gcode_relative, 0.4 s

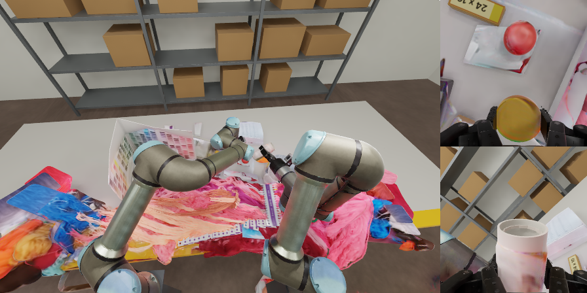R 579 -256 273, 94 28 -18, 6 -67 -74, 50. L 684 -89 81, 0 0 -100, -99 -15 0, 53. Camera -49 15 1033, 66 -3 -75, -5 -100 0

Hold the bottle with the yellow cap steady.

T1 G91 G1 X0.0 Y0.0 Z0.0 A0.0 B0.0 C0.0 S10.1
T2 G91 G1 X-1.2 Y-1.1 Z-45.0 A0.0 B0.0 C0.0 S12.9
